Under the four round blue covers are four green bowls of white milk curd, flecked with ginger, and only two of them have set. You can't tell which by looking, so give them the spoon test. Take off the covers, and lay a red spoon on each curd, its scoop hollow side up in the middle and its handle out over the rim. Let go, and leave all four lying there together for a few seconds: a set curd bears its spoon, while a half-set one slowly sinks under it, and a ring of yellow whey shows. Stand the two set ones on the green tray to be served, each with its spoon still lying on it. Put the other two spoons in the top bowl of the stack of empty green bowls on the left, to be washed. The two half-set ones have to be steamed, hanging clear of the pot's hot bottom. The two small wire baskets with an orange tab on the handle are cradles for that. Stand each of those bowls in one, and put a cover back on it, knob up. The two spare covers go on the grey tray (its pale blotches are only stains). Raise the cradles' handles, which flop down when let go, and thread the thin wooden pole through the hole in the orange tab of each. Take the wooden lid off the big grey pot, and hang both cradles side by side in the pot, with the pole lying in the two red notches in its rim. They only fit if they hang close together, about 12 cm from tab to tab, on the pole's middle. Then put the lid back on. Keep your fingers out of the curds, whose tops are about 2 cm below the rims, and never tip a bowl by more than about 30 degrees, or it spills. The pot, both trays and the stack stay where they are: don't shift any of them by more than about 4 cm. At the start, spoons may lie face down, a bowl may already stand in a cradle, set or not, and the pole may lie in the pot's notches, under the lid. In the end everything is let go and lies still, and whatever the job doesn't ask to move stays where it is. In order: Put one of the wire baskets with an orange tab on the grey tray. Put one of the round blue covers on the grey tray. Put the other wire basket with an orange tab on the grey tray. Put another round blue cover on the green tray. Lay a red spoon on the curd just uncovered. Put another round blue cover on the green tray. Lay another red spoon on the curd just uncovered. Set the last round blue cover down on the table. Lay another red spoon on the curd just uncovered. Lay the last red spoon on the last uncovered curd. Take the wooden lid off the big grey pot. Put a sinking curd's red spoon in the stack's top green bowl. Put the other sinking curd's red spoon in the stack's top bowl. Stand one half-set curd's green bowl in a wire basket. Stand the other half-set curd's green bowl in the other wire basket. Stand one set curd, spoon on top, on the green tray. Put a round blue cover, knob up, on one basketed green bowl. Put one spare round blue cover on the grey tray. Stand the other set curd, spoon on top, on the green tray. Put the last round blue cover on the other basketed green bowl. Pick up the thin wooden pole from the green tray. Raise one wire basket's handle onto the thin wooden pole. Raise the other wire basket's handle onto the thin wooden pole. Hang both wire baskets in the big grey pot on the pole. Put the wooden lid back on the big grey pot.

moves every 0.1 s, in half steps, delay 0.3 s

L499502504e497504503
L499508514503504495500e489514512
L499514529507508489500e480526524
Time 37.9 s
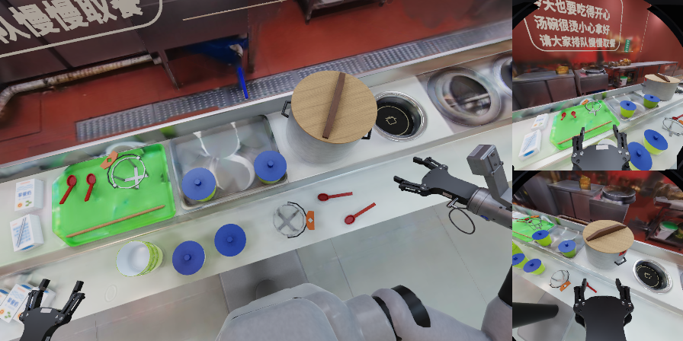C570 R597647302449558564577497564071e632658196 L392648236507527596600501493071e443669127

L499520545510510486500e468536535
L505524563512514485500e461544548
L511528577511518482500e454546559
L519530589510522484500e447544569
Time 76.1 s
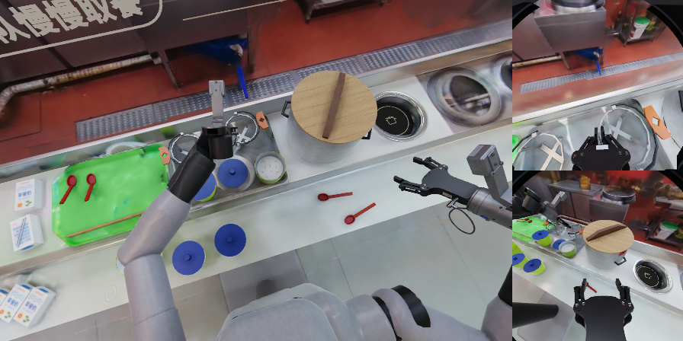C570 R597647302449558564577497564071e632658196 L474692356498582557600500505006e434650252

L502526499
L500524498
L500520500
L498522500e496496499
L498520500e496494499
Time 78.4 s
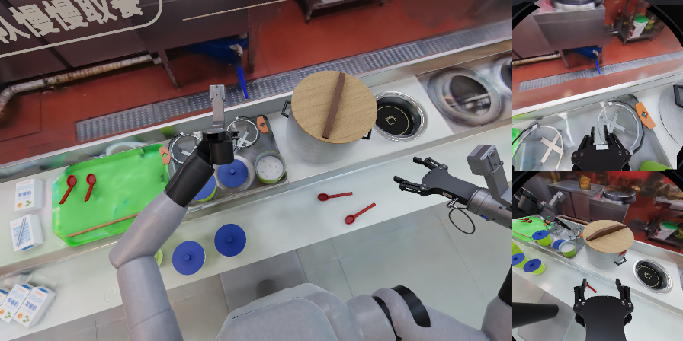C570 R597647302449558564577497564071e632658196 L475691351498582557600499504022e431648251

hold
L497498497e493500496
L484490492502504499500e476498488
L468482481505506497500e453494474
L450474469507508498500e434490459
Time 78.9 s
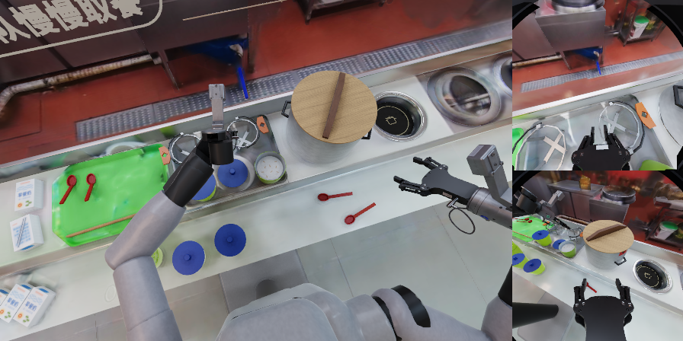C570 R597647302449558564577497564071e632658196 L474690351498582557600500504022e429646250

L444468453508510500500e421488445
L440466435508512500500e414486431
L442466419506514500500e414484416
L444470405506514501500e417482405
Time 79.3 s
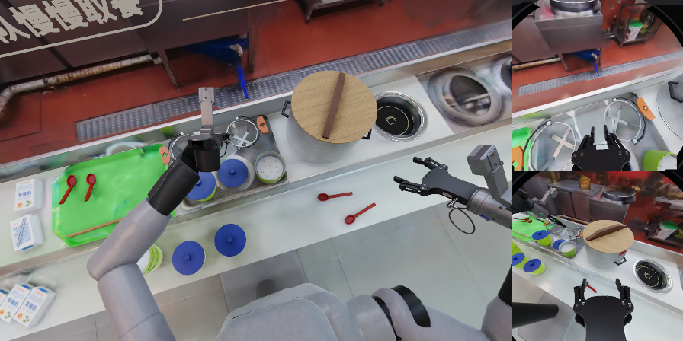C570 R597647302449558564577497564071e632658196 L468686346502580560600498499022e420644244

L452474397506514501500e425482396
L462480389504514501500e436484393
L472486390501512502500e448484394
L483492397501512502500e460486403
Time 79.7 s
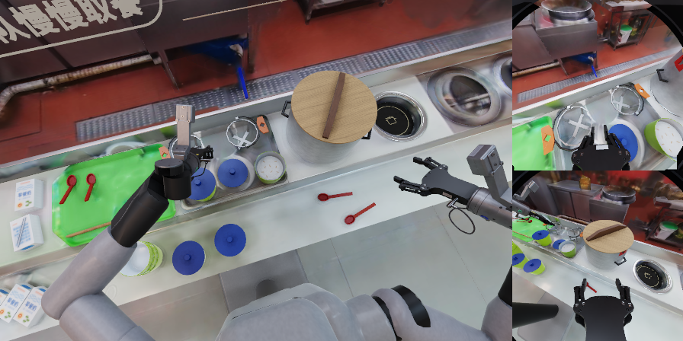C570 R597647302449558564577497564071e632658196 L457680330508577563599498489022e404641228

L492496409501510502500e472488416
L493500428500506502500e483492436
L499500456e491496461
L498500483e496498484
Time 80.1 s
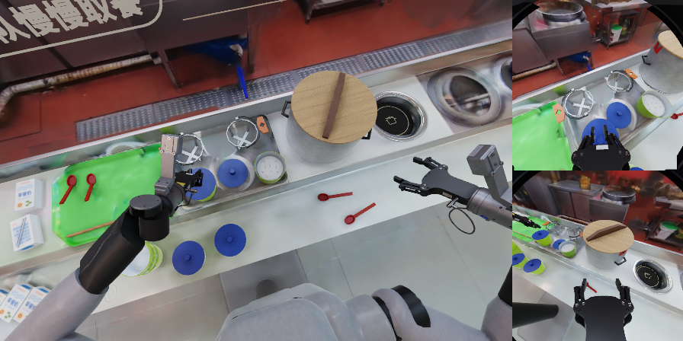C570 R597647302449558564577497564071e632658196 L453678309513576563598499481022e394639209

hold
hold
hold
hold
